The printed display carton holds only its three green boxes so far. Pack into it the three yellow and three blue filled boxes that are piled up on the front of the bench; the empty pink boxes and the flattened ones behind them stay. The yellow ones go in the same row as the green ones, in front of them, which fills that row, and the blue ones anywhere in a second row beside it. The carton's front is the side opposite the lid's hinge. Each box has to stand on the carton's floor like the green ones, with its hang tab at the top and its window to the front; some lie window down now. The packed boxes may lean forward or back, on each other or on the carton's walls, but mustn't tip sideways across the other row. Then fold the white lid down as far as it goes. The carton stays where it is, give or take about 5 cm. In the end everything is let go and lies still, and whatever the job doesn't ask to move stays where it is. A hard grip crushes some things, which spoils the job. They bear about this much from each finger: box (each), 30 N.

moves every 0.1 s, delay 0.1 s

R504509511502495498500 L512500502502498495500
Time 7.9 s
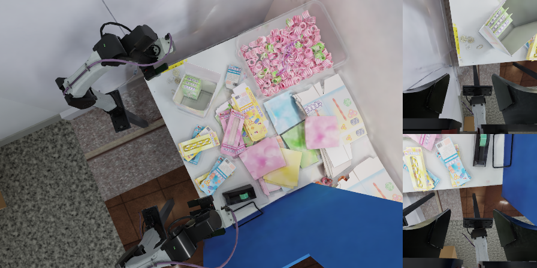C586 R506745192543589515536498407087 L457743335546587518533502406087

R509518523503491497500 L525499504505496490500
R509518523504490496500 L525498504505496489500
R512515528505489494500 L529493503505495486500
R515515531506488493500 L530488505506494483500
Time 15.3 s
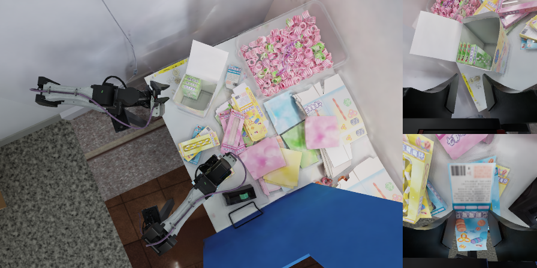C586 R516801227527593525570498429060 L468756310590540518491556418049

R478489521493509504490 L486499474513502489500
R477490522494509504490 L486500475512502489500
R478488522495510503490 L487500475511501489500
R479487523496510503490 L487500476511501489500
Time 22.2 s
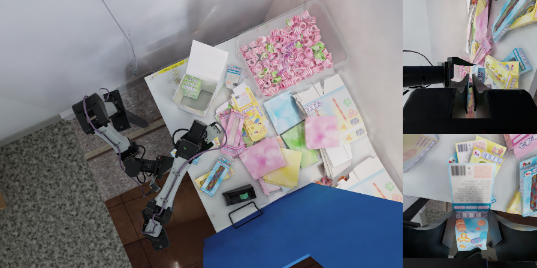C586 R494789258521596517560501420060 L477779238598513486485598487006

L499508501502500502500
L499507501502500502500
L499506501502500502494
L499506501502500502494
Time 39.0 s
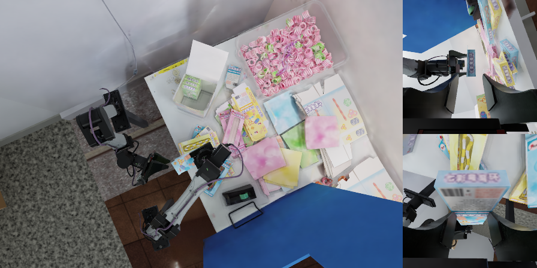C586 R496786242486595528547531417060 L464790233592512463504591541049

R501503500
R501503500
R501503500
R501503500 L500498501
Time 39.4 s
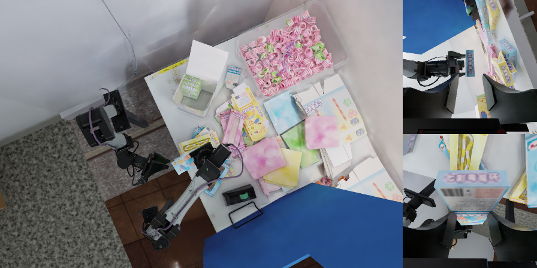C586 R496786242486595528547531417060 L464791233592514463503591542049

R501503500 L500497501
R501503500 L501497501
R500503500 L501498500
R500503500
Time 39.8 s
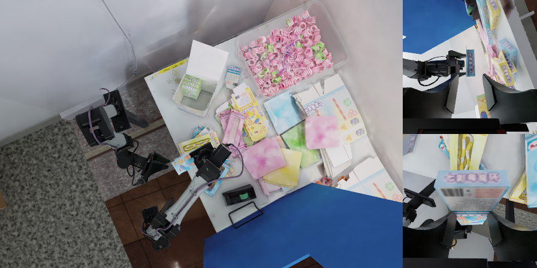C586 R496786242486595528547531417060 L464790233592513463504591542049

R500503500
R500503500
R500502500 L510498493497498499486
R500502500 L517497487496497498486
R500502500 L518497485496497498491
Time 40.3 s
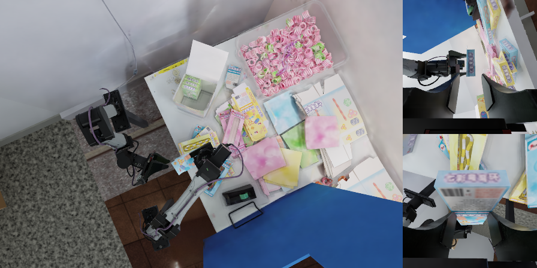C586 R496786242486595528547531417060 L464790232592513463504591541040

R500502500 L521499486496496498500
R500502500 L521501491496495498500
R500502500 L521501491496495498500
R500502500 L519500492496496498500
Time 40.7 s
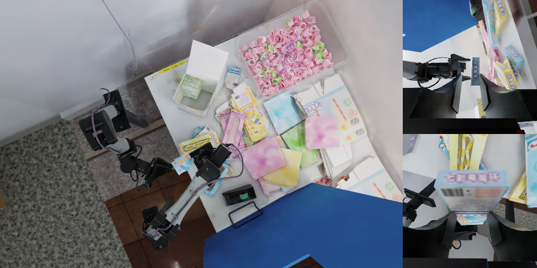C586 R496786242486595528547531417060 L468789228593511465504592538035

R500502500 L517499494496496498500
R500502500 L515500495496497498494
R501502500 L514503496497497499494
R500502500 L514504496498497499500
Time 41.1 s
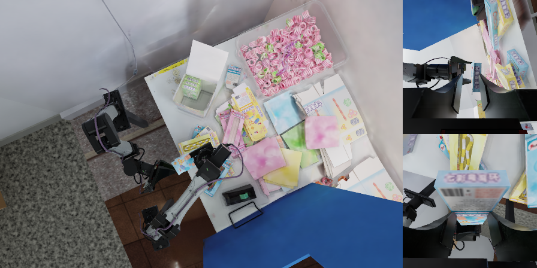C586 R496786242486595528547531417060 L472789226594509467504593537032

L515504496498497499500
L513504496498497499500
L510504498499497499500
L508503499
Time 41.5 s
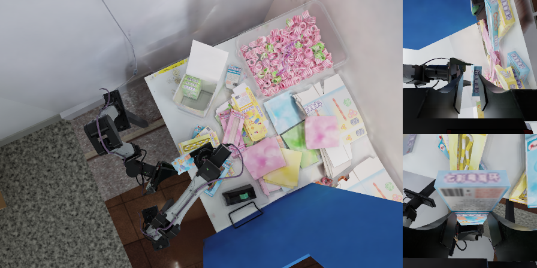C586 R496786242486595528547531417060 L474790225595509469503593536030

L507502499
L507502499
L507502499
L506502500
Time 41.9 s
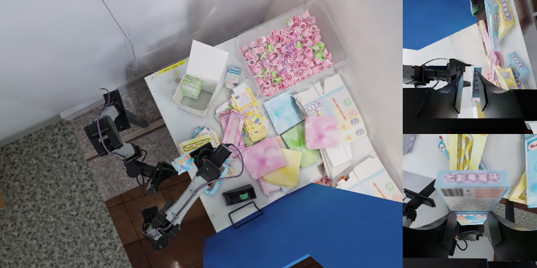C586 R496786242486595527547531417060 L474790225595509469503593536030

L503500501
L501499501
L501498501
L500499501
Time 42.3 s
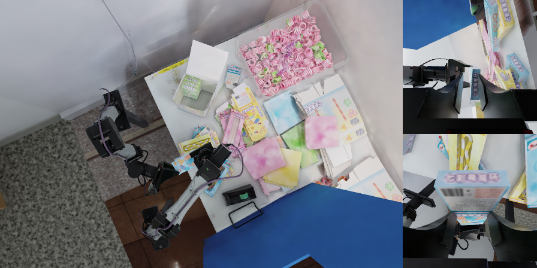C586 R496786242486595527547530417060 L476791225595508470503593536030

L500499501
hold
hold
L500500500500500500486
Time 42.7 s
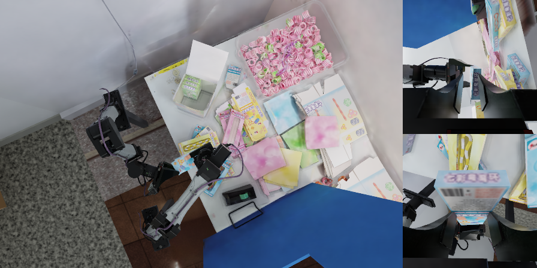C586 R496786242486595527547530417060 L476790225595508470504594535030

L500500500500500500486
L500500500500500500491
hold
hold
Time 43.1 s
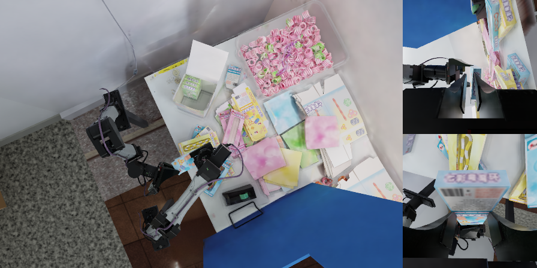C586 R496786242486595527547530417060 L476790225595508470503594535016

hold
L500500500500500500491
L500500500500500500491
L500500500500500500495
L500498499
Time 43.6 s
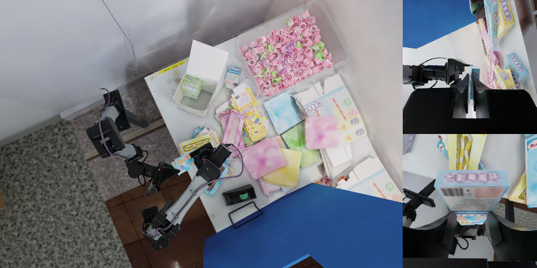C586 R496786242486595527547530417060 L476791225595508471503593536005

L500498499
L500498499
L500498499
L500498499
L500498499
L500498499
L500498499
L500498499500501500495
L500498499500501500495
L500498499
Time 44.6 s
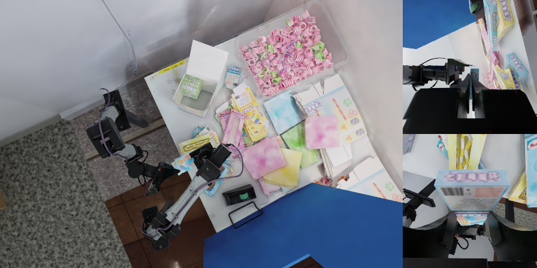C586 R496786242486595527547530417060 L476791225595508471503593536002

L500498500
L500498500
L500498500
L500498500
L500498500
L500498500
L500498500
hold
L500498500
hold
L500498500
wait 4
R500500500500500500527
R500500500500500500527
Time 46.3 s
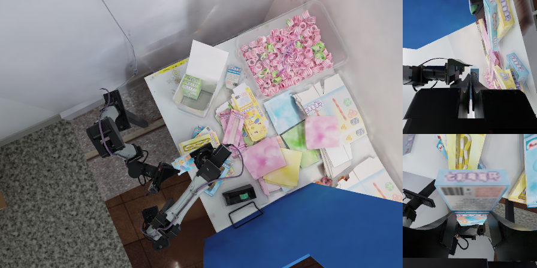C586 R496786242486595527547530417063 L476791225595509470503593536001

R500500500500500500520
L499504501
L499508501
L499508501
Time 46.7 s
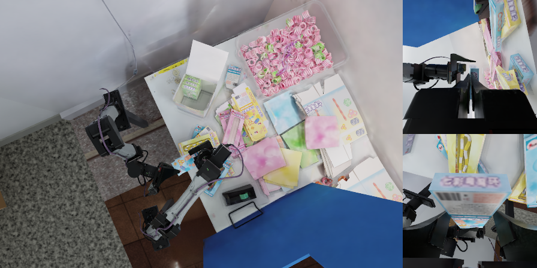C586 R496786242486595527547530417086 L476789225595507470504594533001

L499508501
R502486496503501497500 L499508501
R505472491507503494500 L499508501
R504470491507503494500 L499507500
R511455490511502487500 L499507500
R517446491514501480500 L499507500
R521459487512497475500 L496500512497497504499
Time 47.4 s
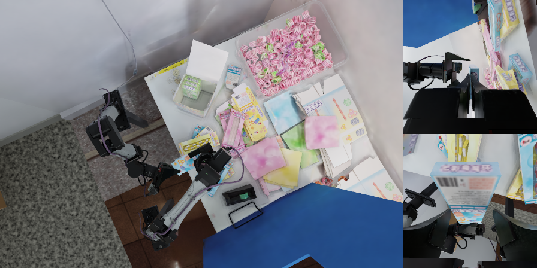C586 R497782239490595530546531417086 L476790225595507470504594534001

R525474484509493471500 L492493524492494507499
R531492479506490471500 L489480532486492509499
R538500477505488471500 L488464534479492509499
R535496483505491475500 L492468525481494506499
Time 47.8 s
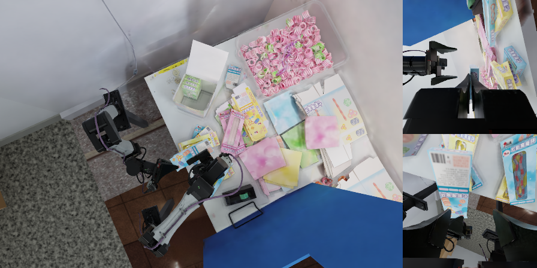C586 R500779233505593536557527422086 L474788231596511473498595530001

R537493484506490474500 L492474525482494507499
R537493483506488473500 L492481525484495510499
R533492484506490475500 L492485524486495509499
R535494483505490474500 L493473522483496508499
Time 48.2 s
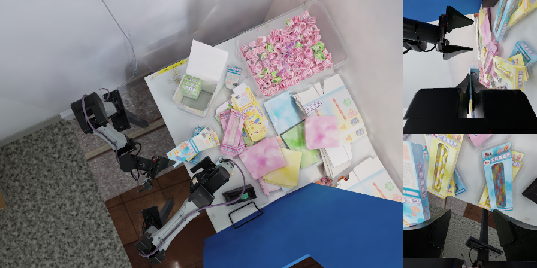C586 R506784227515592537567519428086 L472778236596510474493599514002

R537495485505489473500 L494472521482497509499
R534494487505490475500 L495475518484498509499
R533495490505490474500 L497467517482499508499
R532495494505489472500 L497463515481499508499
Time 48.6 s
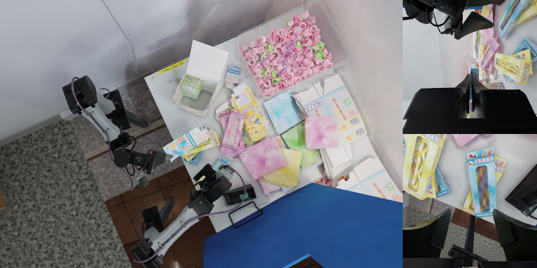C586 R513790218525589539576508435086 L469768242596512475487599495002

R529493496505490474500 L498464514482500507499
R523495501504491479500 L497461517480499507499
R518497506504492485500 L497461520480498508499
R513498507504493489500 L497465519482498508499
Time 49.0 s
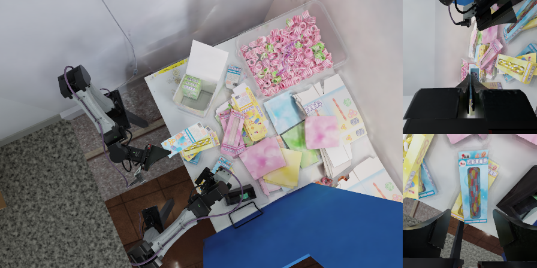C586 R516797215531585542582498443086 L469757247596512475482596478002

R512493507504496491500 L496462521481498507499
R511490507504497492500 L496463523481499508499
R511488507504498492500 L496466522482499507499
R509489506504499493500 L497463524480498507499
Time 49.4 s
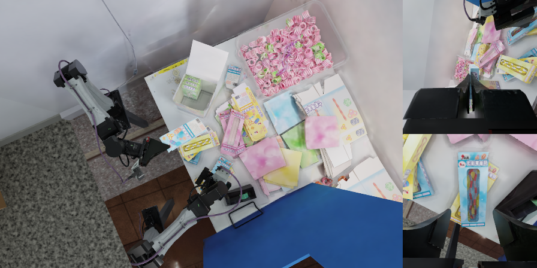C586 R517799215533584543584495446086 L469747253596513476478590462002

R509489506503499494500 L496463525480498508499
R508488505503499494500 L497467523481499507499
R508488505503499495500 L496465526480499507499
R506489504503500495500 L495466528479499508499
